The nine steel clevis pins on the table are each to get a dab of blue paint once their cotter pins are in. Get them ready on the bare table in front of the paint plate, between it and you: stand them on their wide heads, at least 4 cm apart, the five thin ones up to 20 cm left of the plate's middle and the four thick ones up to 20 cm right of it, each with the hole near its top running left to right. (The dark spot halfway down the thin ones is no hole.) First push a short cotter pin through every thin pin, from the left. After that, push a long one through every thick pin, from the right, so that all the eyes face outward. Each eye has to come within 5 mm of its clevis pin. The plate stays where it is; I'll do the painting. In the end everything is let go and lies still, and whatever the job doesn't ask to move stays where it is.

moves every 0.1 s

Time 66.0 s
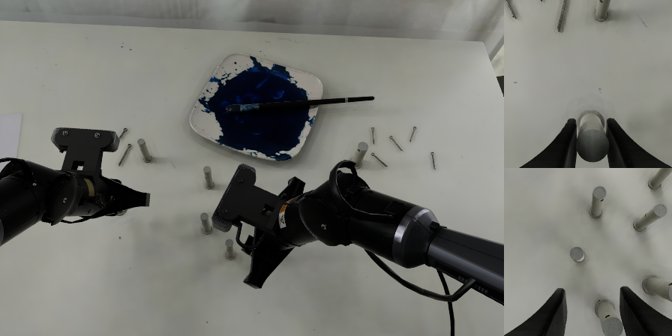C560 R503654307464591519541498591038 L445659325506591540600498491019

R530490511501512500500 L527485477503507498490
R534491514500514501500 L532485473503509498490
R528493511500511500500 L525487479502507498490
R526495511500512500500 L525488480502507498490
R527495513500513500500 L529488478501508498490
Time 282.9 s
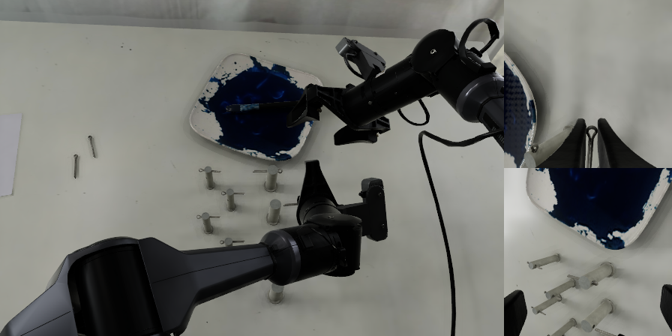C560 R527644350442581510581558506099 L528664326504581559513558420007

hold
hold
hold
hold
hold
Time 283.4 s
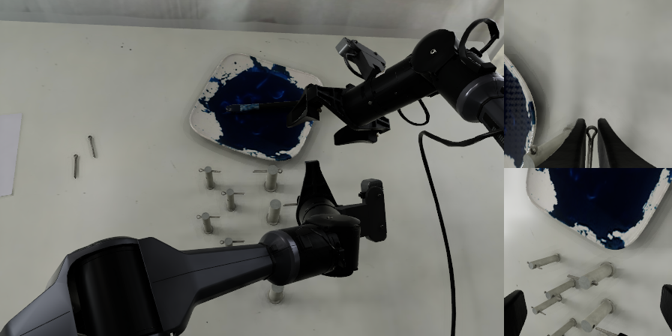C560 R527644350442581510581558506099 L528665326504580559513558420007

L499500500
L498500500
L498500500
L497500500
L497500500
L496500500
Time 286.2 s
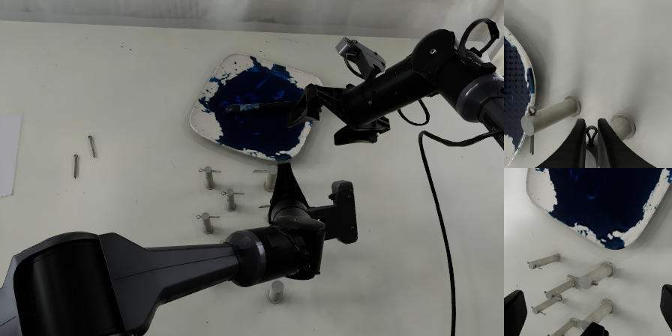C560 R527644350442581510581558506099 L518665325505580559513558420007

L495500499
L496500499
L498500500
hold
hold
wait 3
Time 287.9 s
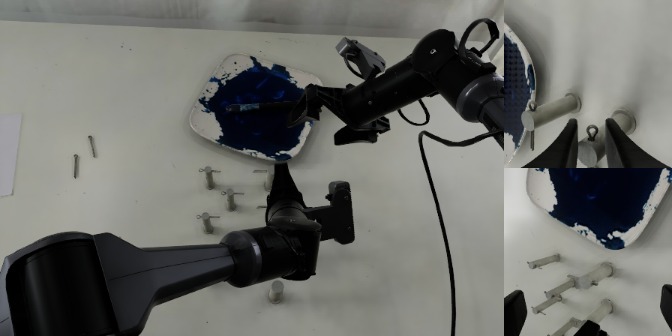C560 R527644350442581510581558506099 L517665325505580559513558420019

L491479494498494499506
L478477500496488497500
L468479508495483495500
L470486510495484496500
L465492512495483496500
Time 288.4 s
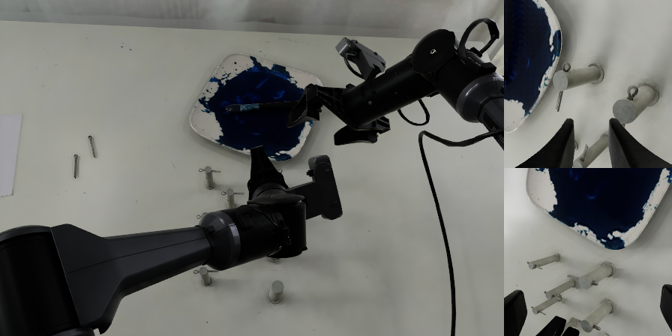C560 R527644350442581510581558506099 L508657328499583556528554421023

L463494512494482495500
L469495510495484496500
R504507487495501497500 L469495510495483495500
R508515474491503495500 L468496511495483495500
R509517471489503495500 L471496509495484495500
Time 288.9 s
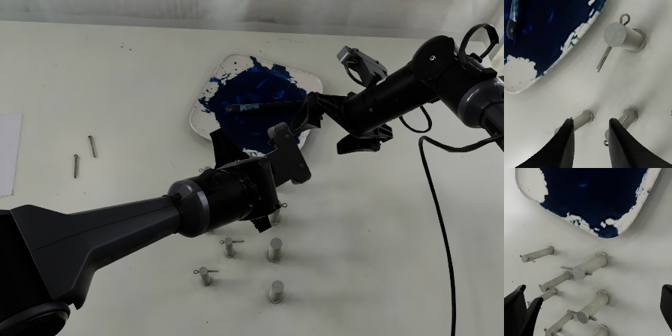C560 R529646345444583506583556501099 L495655334492586550547548426023

R510521470488503494500 L468497510495483495500
R510524469487503493500 L467497511495481494500
R509521473488503494500 L471498509496483495500
R509524474487502494500 L470499509496482495500
R509527473486502494500 L469499511495481494500
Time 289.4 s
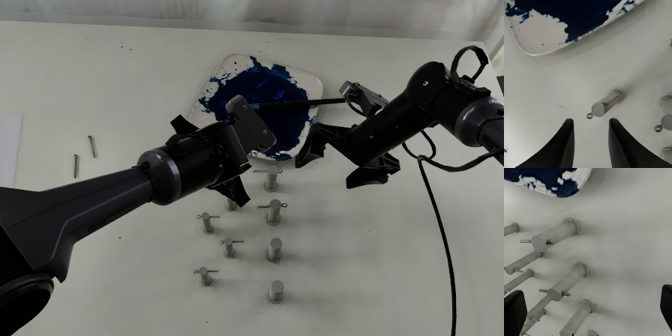C560 R532655334451587495587548489099 L482655340486589543566541437023

R507524476487502494500 L474498509496484494500
R504517483491501496500 L472499511496482494500
R502509490495500498500 L469500513496481493500
R501505494497499499500 L477499510497484494500
R501504496 L474502511496483494500
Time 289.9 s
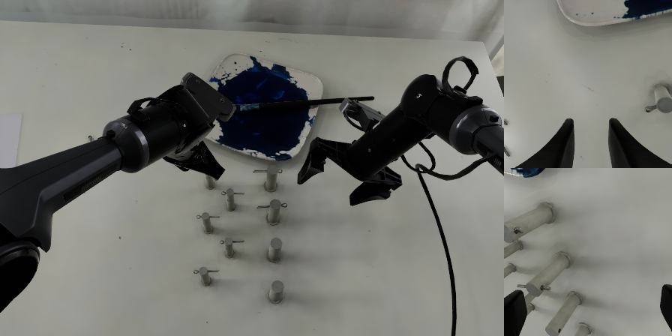C560 R534659330454588490588544484099 L470655346483592536581533452023

R501503496 L471504513495481494500
R501503496 L479505509496485495500
R500503497 L475507510496483494500
R500503497 L471509512496481493500
R500502498 L479507510496485494500
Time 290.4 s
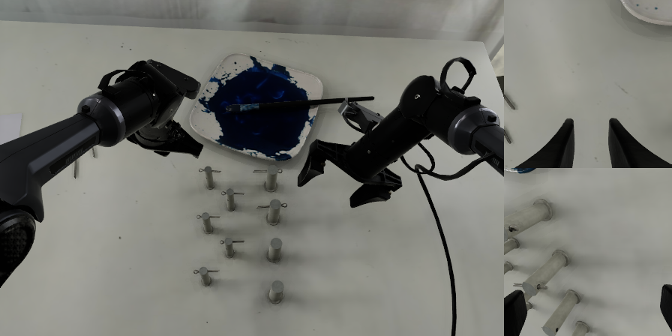C560 R534660329455588488589543484099 L458657351482594528592526471023

L475509511496484494500
L473510512495482493500
L479509509496485494500
L476510510496483494500
L473512512496482493500
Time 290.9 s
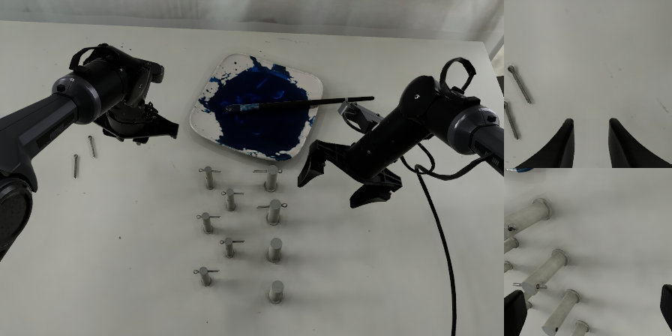C560 R534660329455588488589543484099 L447661357483597520598519490023

L479510511497485493500
L475512511497484493500
L473513513497482492500
L478512511497485493500
L476513512497484492500
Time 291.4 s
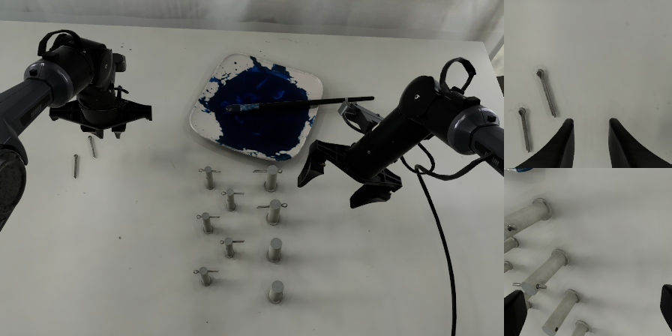C560 R534660329455588488589543484099 L435666362488598513599511511023

L477513512497485492500
L477513512498485492500
L485509507498489495500
L490509505499492496500
L492509505499493496500
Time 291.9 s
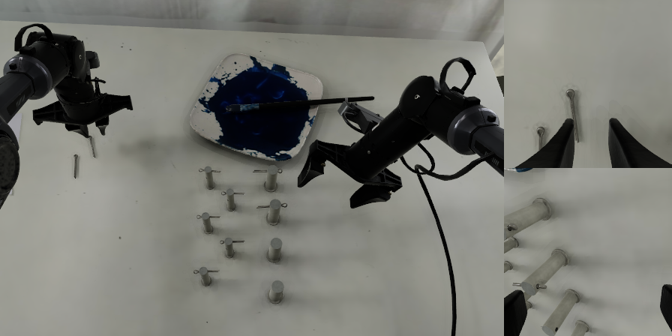C560 R534660329455588488589543484099 L426671366492599509596505526023

L493509505499494496500
L492509505500494496500
L494507504500495496500
L496506504500495496500
L497505505500496497500
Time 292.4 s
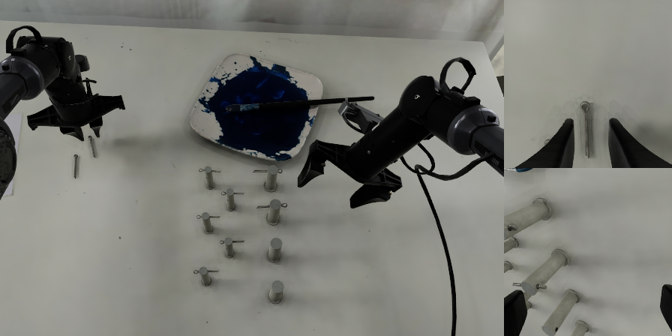C560 R534660329455588488589543484099 L422674367495600507595503532023

L497505505500496497500
L497505505500496497500
L498503503500497497500
L500501502500498498500
L502500502
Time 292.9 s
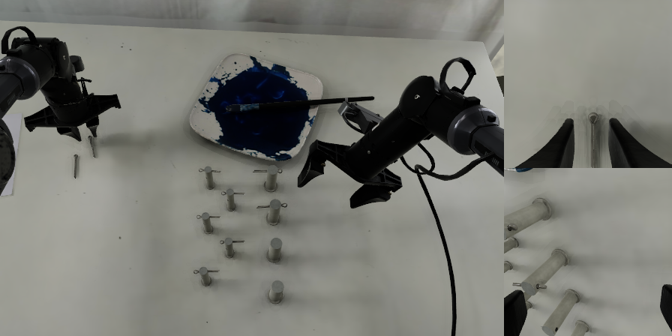C560 R534660329455588488589543484099 L420676368496600507594502535023

L503500502
L503500502
L503500501
L503500501
L502500501
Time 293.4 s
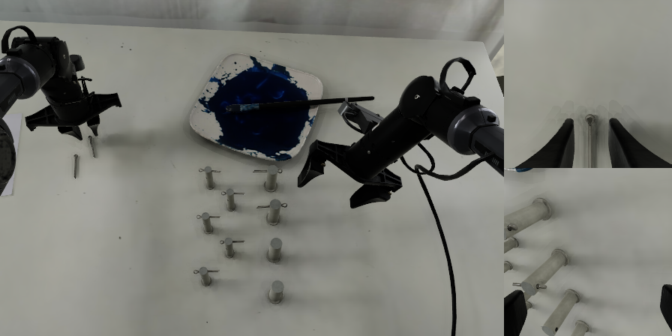C560 R534660329455588488589543484099 L421676368497600508594501535023

hold
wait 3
L500504499
L499508499
L499510498
L499510497
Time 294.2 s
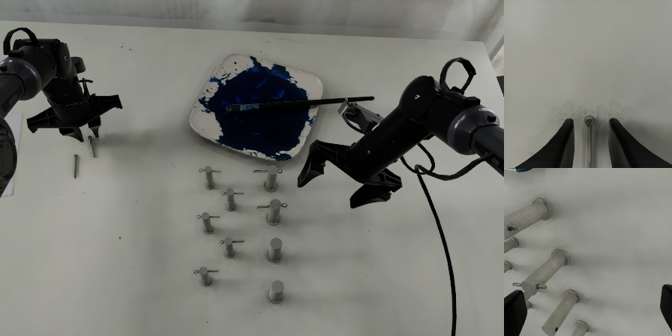C560 R534660329455588488589543484099 L421677368497600507594500535023

L499511499
L498510500
L498510501
L499508500
L499505500
